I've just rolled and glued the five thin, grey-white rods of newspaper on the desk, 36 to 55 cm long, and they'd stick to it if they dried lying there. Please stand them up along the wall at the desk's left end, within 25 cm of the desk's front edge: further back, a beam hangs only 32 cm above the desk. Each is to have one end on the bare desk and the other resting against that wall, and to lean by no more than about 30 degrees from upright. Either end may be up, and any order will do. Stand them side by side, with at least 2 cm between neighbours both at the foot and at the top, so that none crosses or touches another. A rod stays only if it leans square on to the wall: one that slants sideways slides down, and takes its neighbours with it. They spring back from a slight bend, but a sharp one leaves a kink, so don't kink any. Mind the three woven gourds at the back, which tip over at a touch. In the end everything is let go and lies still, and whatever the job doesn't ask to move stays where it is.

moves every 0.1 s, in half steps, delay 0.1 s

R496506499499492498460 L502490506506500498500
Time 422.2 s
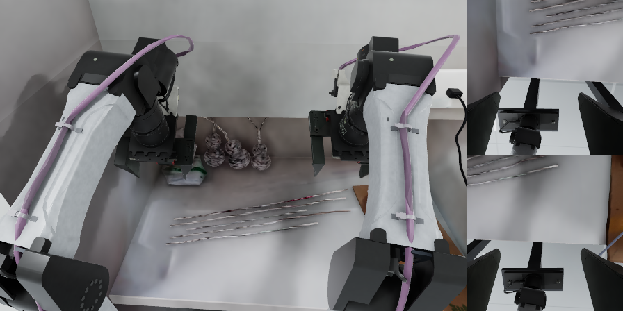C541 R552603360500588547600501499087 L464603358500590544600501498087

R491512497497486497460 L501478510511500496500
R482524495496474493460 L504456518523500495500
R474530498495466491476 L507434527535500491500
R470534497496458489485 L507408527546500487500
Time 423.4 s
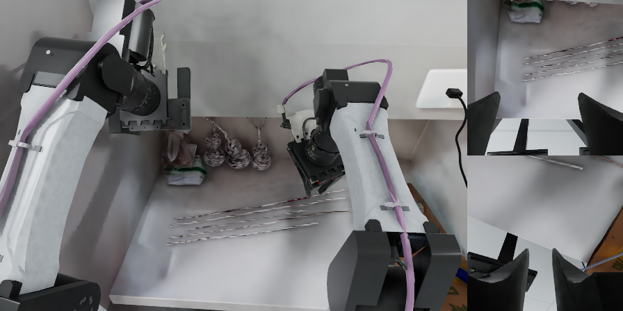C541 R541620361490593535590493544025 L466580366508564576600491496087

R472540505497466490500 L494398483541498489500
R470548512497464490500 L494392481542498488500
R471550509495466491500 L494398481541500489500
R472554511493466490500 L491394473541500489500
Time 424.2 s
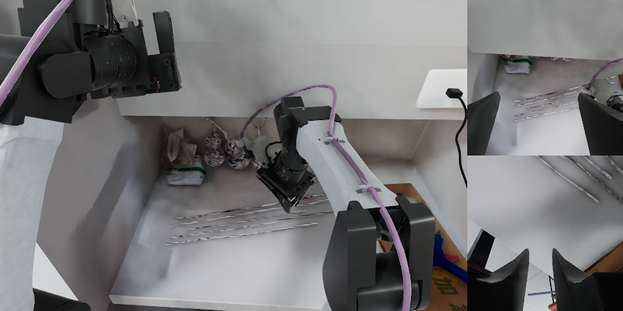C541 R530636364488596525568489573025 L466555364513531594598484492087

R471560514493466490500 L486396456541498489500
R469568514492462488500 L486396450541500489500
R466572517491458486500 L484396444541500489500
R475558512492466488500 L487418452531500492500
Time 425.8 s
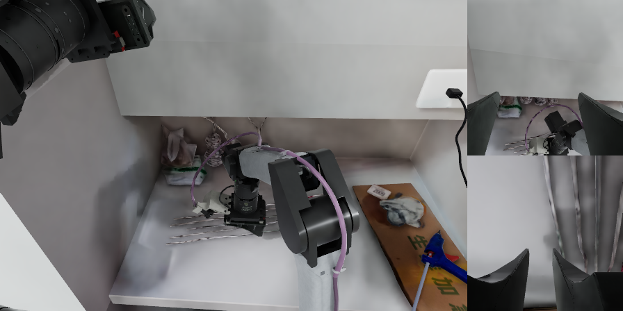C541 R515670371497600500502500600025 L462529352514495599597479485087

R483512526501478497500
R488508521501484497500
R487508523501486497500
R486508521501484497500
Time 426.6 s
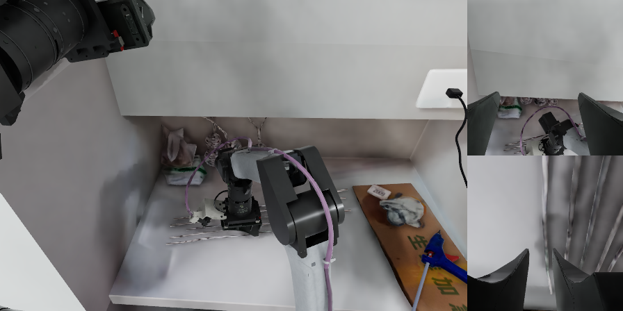C541 R513675374500600497487503599025 L462529352514495599597479485087

R490498516
R490498514
R492498513
R493498511
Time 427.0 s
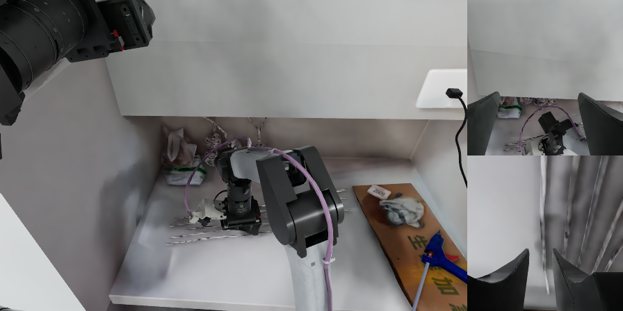C541 R512675375500600498484502599025 L462529352514495599597479485087

R496500508
R497500505
hold
hold
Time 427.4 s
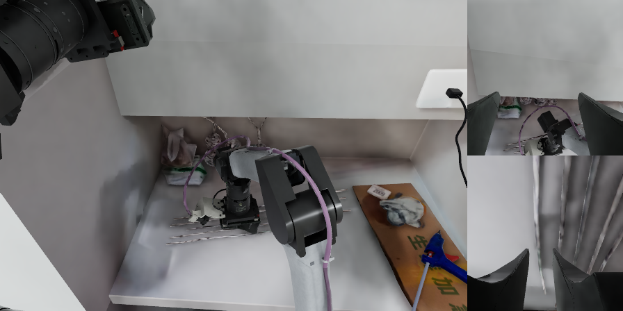C541 R512675376500600499484501599025 L462529352514495599597479485087

hold
R501504496
R500510494
R502514487
R506516479495498497500
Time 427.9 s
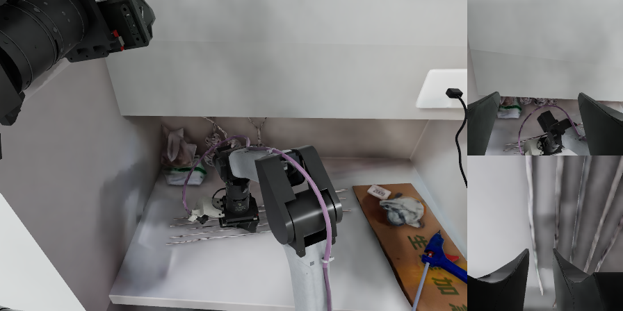C541 R511675377499600501484499599025 L462529352514495599597479485087

R510522474493498498500
R510524474493500498500
R511524475493500498500
R510524478495500497500
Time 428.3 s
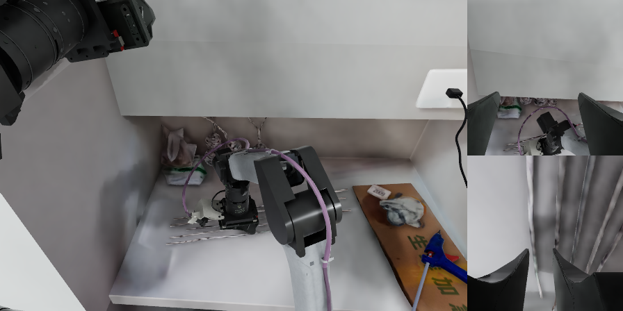C541 R511676377499600501483499599025 L462529352514495599597479485087

R510528478495500497500
R511530475492500496500
R511530475491500497500
R511530475492500496500
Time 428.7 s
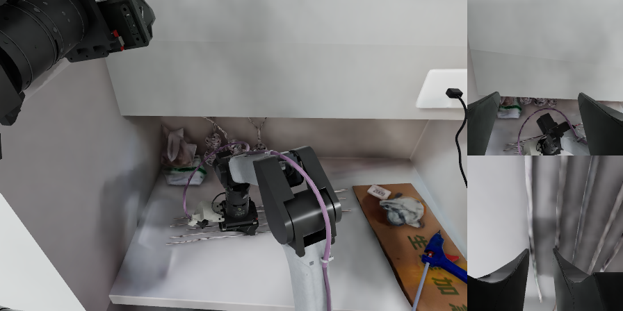C541 R511678377499600502483498598025 L462529352514495599597479485087

R511530475492500496500
R500500500500500500500
hold
R500500500
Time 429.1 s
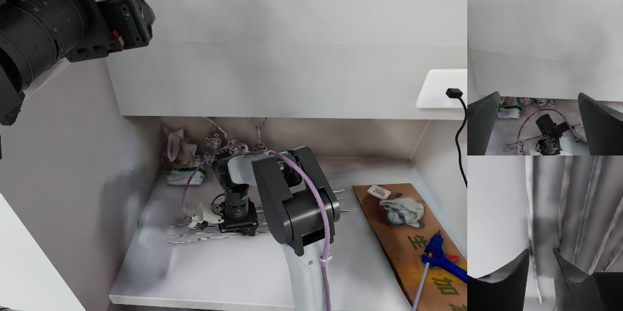C541 R511679377500600502482498598025 L462529352514495599597479485087

hold
R501504489496500499500
R504508480491502499500
R504508480491502499495
R503508482494502500495
R501508485494502500494
R503508484494502500494
R501508485494502500494
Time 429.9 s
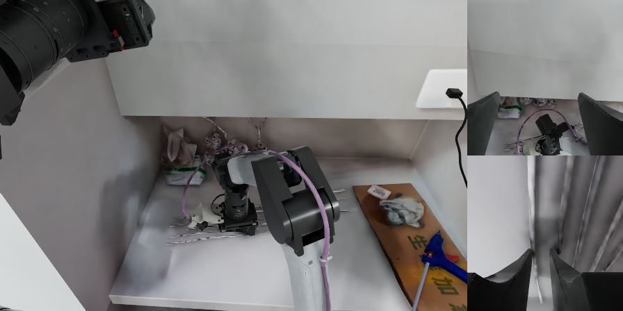C541 R511679377500600502482498598019 L462529352514495599597479485087

R501508485494502500494
R502508487494502500495
R503508489496502499495
R501506489496502501495
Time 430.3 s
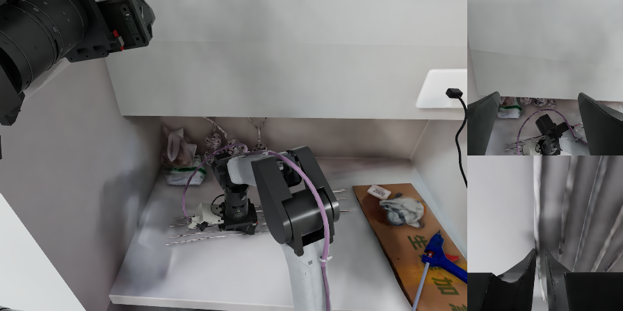C541 R511679376500600501482499598010 L462529352514495599597479485087

R503506489496502501495
R503508489
R503506489
R503506489
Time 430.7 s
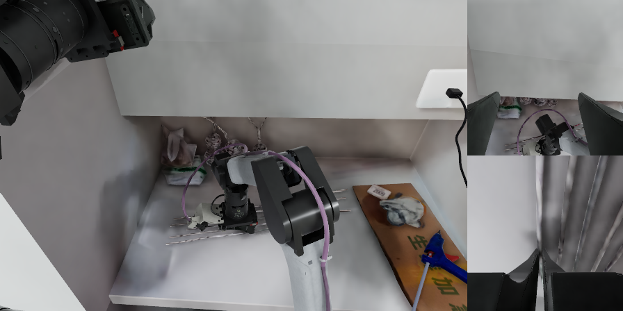C541 R511679376500600501482499598003 L462529352514495599597479485087

R503506489496502501507
R501490489
R501474489
R493452483498504507500
R481432494507506517500
R465406497516510529500
R456384493520512536500
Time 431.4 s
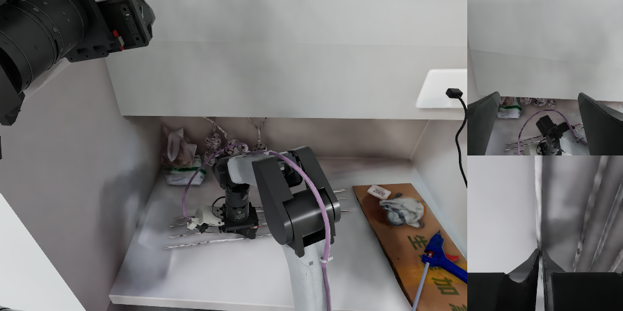C541 R511677371498600495485505599004 L462529352514495599597479485087

R447378479520514544500
R441384468519516546500
R431390457519516551500
R426392453517518553500
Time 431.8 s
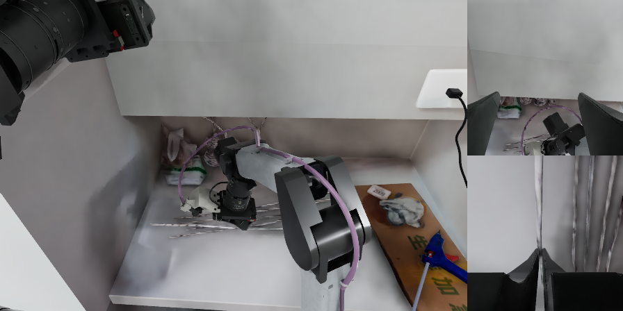C541 R504662367479598503493495600004 L462529352514495599597479485087

R419392451516518556500
R416394449516518556500
R414398444513520555500
R413402440512520555500
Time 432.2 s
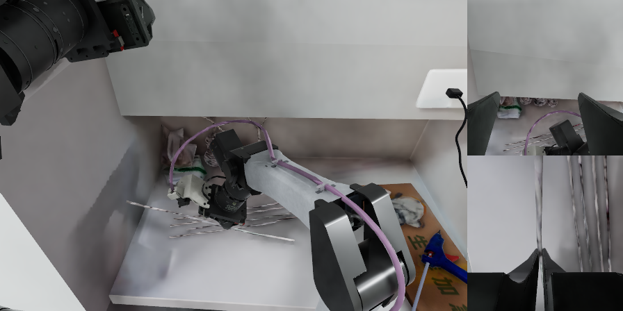C541 R494650360458590513502487599004 L462529352514495599597479485087

R415406439509522554500
R417412439509522554500
R423422443506522551500
R431430449505522547500
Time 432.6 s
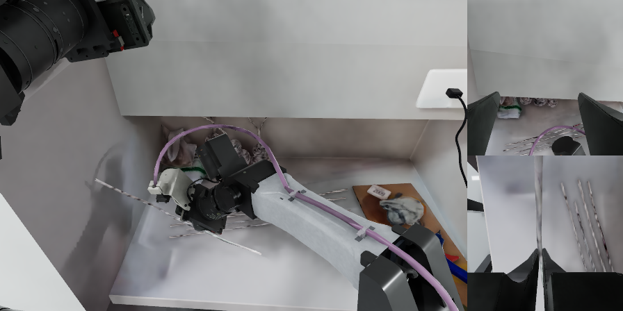C541 R479638351436573523514481597004 L462529352514495599597479485087

R453444465503522535500
R455450472505524534500
R449446479509526539500
R462452485506524532500
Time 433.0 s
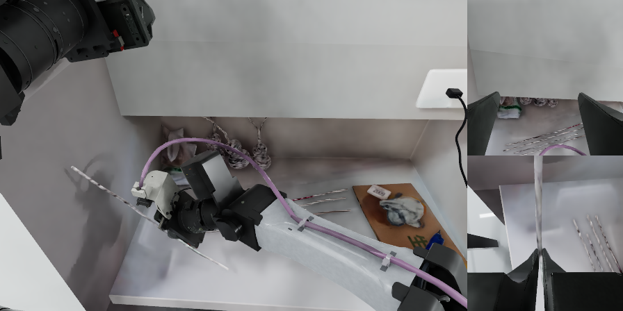C541 R465631342421555529523484596004 L462529352514495599597479485087

R462458487505524530500
R456458493509526533500
R470462497509522527500
R476472504507524523500
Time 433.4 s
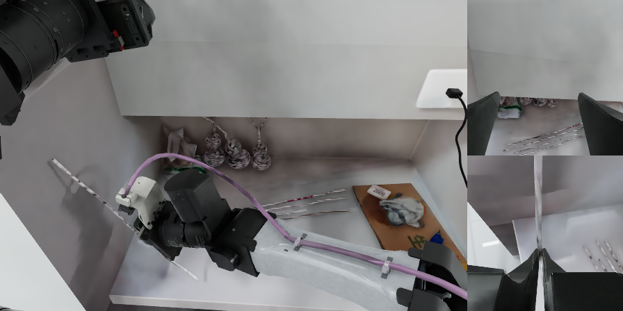C541 R455628337415541533530486594004 L462529352514495599597479485087

R471476509507522523500
R475480508506518517500
R483496514502516508500
R487496517504514507500
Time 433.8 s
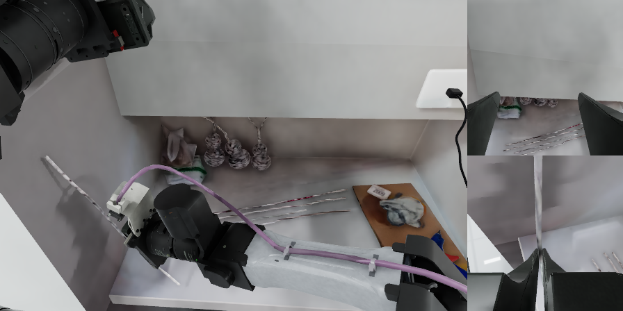C541 R449628336414533538536488593004 L462529352514495599597479485087

R487494517506512506500
R492494515506512504500
R492490515506510504500
R492486515506510506500
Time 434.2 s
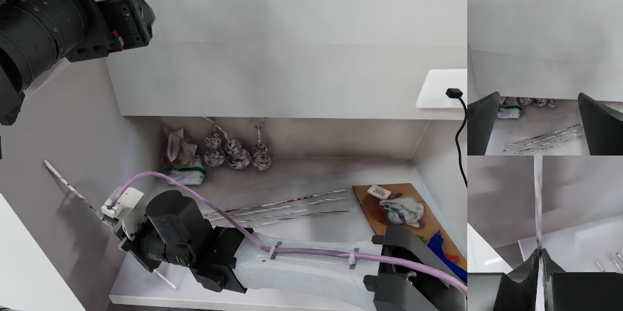C541 R447631336414534539538489592004 L462529352514495599597479485087

R490486516506508506500
R494484513506508506500
R495484512506508506500
R497482511508508506500
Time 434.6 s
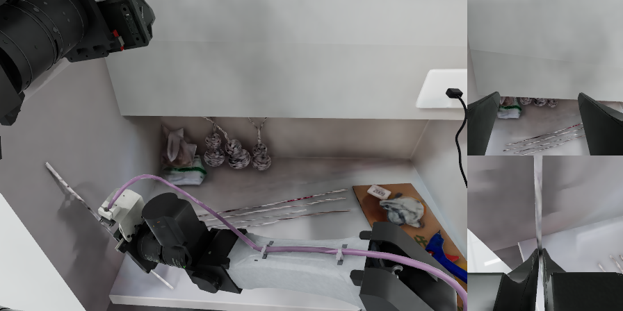C541 R445632337415533540538489592004 L462529352514495599597479485087

R498480513506508506500
R500480513506508504500
R502480512506508504500
R502478512506508504500
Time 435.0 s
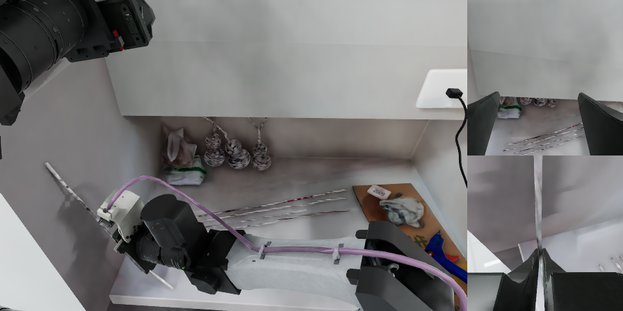C541 R444633337414533540538489592004 L462529352514495599597479485087

R502478512506508504500
R502480512506508504500
R501480508506506504500
R499482504504504505500
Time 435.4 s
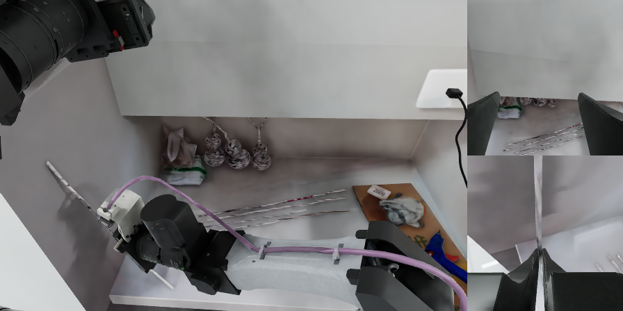C541 R445632338415532543541488590004 L462529352514495599597479485087

R499484503
R500486500
R500486500
R499488498
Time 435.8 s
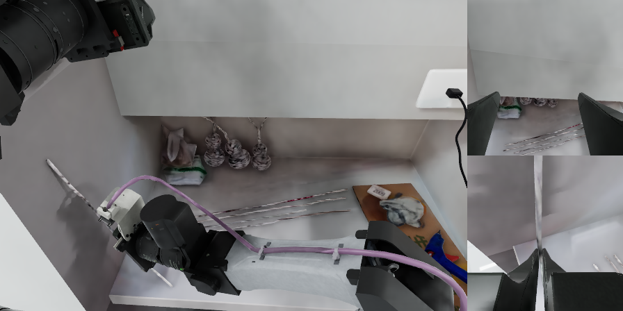C541 R445632338416531544542487590004 L462529352514495599597479485087

R499488498
R500490500
R498494501
R498496501
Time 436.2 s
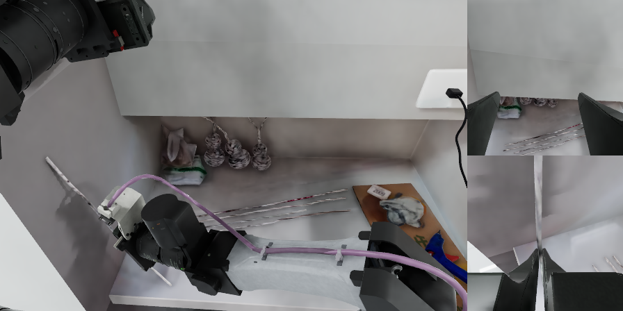C541 R445631338416530544542487590004 L462529352514495599597479485087

hold
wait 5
R498498501500500500514
R498498501500500500512
R498498501500500500507
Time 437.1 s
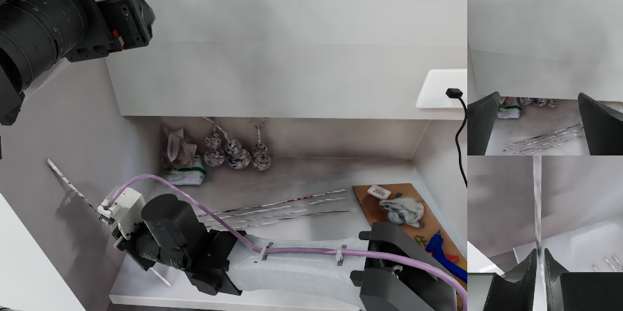C541 R445631338416530544543487590008 L462529352514495599597479485087

hold
hold
hold
R513498494
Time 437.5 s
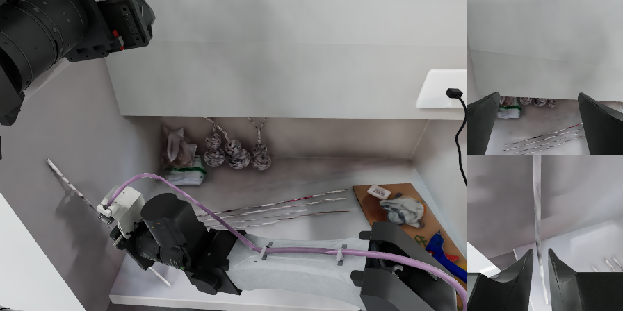C541 R445630338415530544543487590016 L462529352514495599597479485087

R525494488
R545498490499496492509
R558512496497494484509
R568534509495490472505
R571544519493484466500
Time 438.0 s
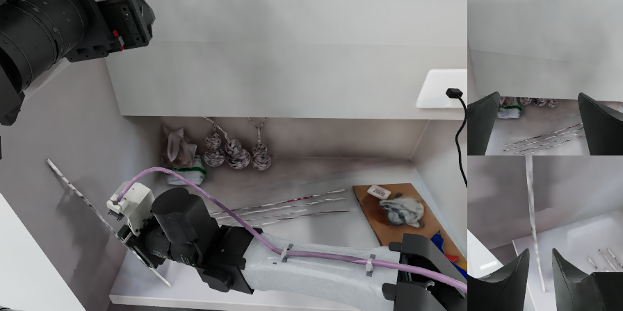C541 R450627337416532544542487590024 L462529352514495599597479485087

R567540525495480466500
R559528527498476469500
R542520520500474475500
R543528522498474475500
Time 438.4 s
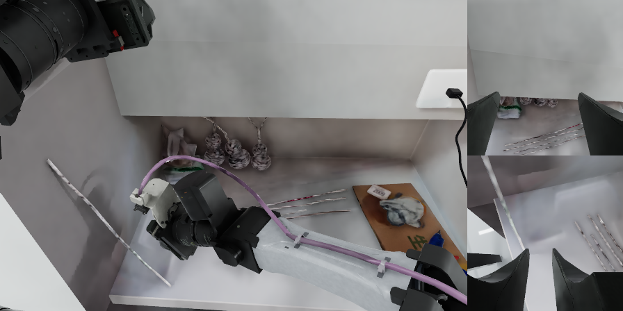C541 R465635343424553538536485592024 L462529352514495599597479485087

R547542527496474470500
R550548530495476470500
R551548534496474470500
R552548536497474472500
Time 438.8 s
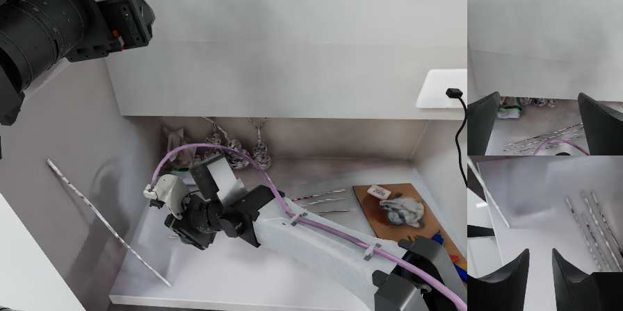C541 R474641349431566531527484595024 L462529352514495599597479485087

R555550539496474470500
R555552541495474470500
R556552543495474472500
R556552543497474472500
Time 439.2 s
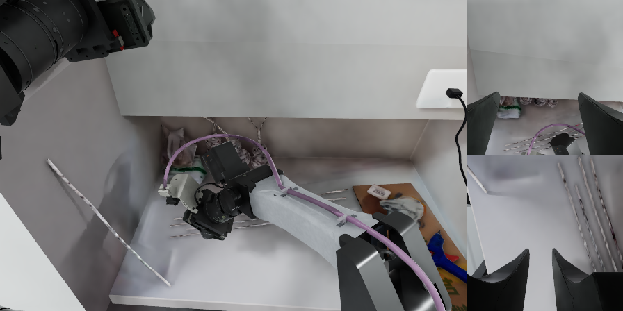C541 R484648356442578523518485597024 L462529352514495599597479485087

R536538526498478480500
R536540528498480480500
R548544533496480474500
R562556541492482469500
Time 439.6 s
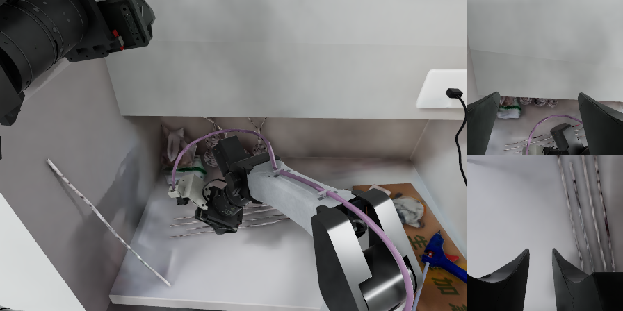C541 R491653362450585517509486599024 L462529352514495599597479485087

R567562544493480465500
R569562545494480462500
R564556542495480464500
R568558541491480461500
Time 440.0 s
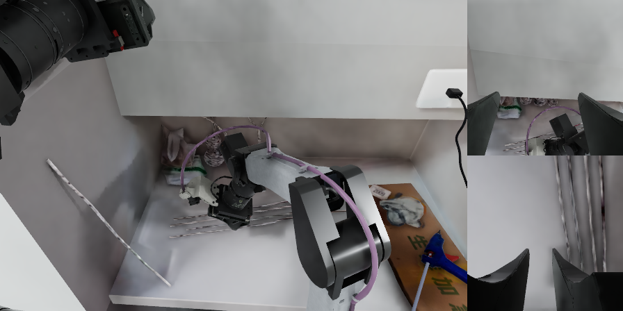C541 R499659369461591511501488599024 L462529352514495599597479485087

R567556537491480461500
R560552531493482465500
R554546523492484469500
R548540518491486471500
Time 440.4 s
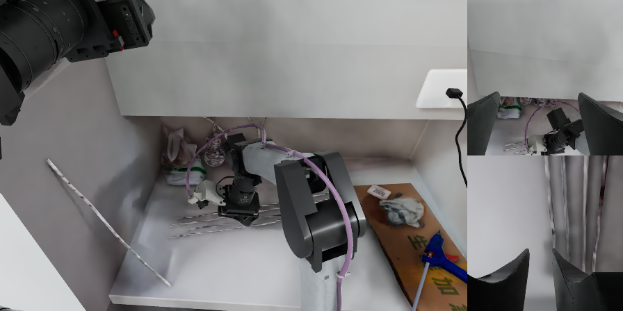C541 R508666377479597506492492599024 L462529352514495599597479485087

R542538514491486473500
R539536509491488478500
R534532502490490482500
R531528498491492484500
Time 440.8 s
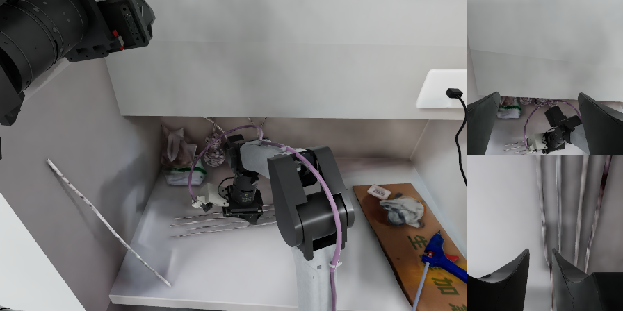C541 R512670381489599505486494599024 L462529352514495599597479485087

R528528497491492484500
R527528498489492485500
R527530498489494485500
R527530498489494485500
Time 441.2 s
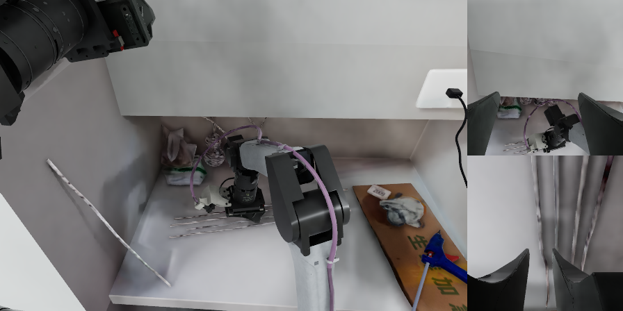C541 R514671382494600504484495599024 L462529352514495599597479485087

R523526493489494487500
R520524489491496490500
R517522488491496492500
R515522487490496495500
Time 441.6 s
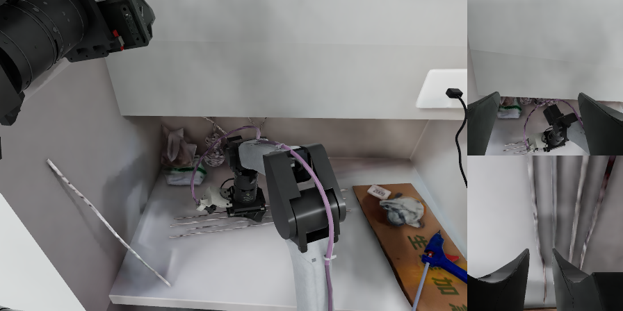C541 R515672383497600503483496598024 L462529352514495599597479485087

R515522487490496495500
R515522487490496495500
R511518488492498494500
R507512489494498496500
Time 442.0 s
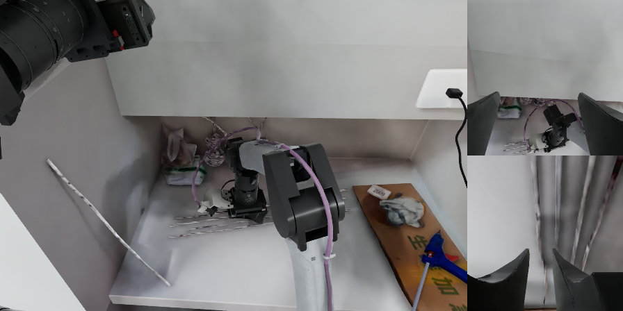C541 R516673383498600502482498598024 L462529352514495599597479485087

R504506492
R502504493
R501504496
R501504496
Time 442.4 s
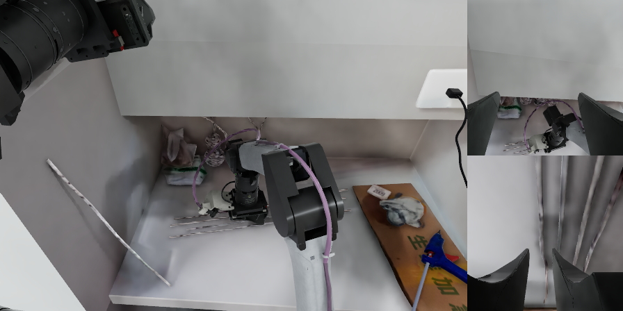C541 R517674382500600500481500598024 L462529352514495599597479485087

R501504496
R501502496
R499502496
R501502496
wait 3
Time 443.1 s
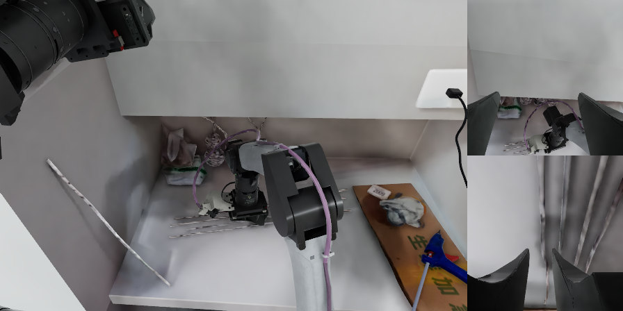C541 R517674382500600499481501598024 L462529352514495599597479485087

hold
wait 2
R499514498501504502500
R499528496
R499532496
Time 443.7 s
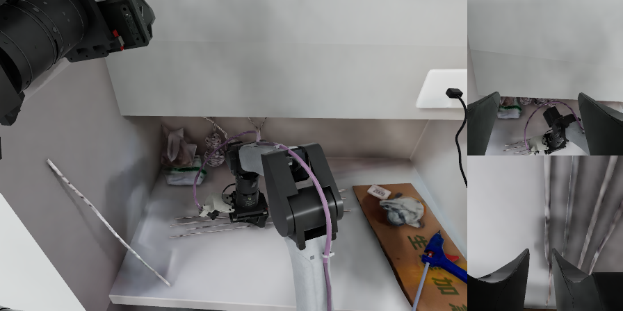C541 R518676381500600498481502598024 L462529352514495599597479485087

R498530501
R499520503500506500495
R499514503500506500495
R499508503501506502494
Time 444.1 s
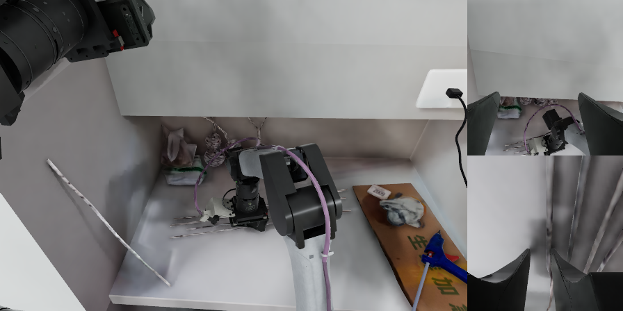C541 R518679380500600498481502598022 L462529352514495599597479485087

R498508501501504502494
R498508501501504502494
R498508501500504500494
R499508498498504501495
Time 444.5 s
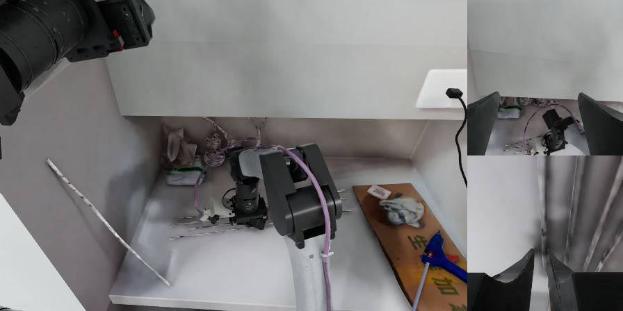C541 R518679381500600499482501598013 L462529352514495599597479485087

R499508496498502501495
R499508496498502501495
R499506496496502501495
R500506494
